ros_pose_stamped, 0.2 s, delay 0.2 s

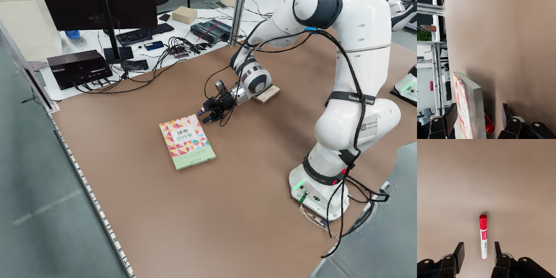R 413 -595 93, 9 -46 -88, 98 20 0, 43. L 509 653 38, 24 86 -46, -12 -44 -89, 61. Camera -56 1151 773, 46 -46 -76, -63 -77 8
right_pose: {position: {x: 0.4130, y: -0.5946, z: 0.0930}, orientation: {x: 0.616, y: 0.750, z: -0.152, w: 0.187}}
right_gripper: {position: 0.0427}
left_pose: {position: {x: 0.5093, y: 0.6528, z: 0.0380}, orientation: {x: -0.845, y: 0.114, z: -0.072, w: 0.517}}
left_gripper: {position: 0.0612}

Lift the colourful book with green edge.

right_pose: {position: {x: 0.4217, y: -0.6217, z: 0.0369}, orientation: {x: 0.618, y: 0.748, z: -0.157, w: 0.185}}
right_gripper: {position: 0.0424}
left_pose: {position: {x: 0.5186, y: 0.6920, z: 0.0390}, orientation: {x: -0.846, y: 0.113, z: -0.071, w: 0.516}}
left_gripper: {position: 0.0610}
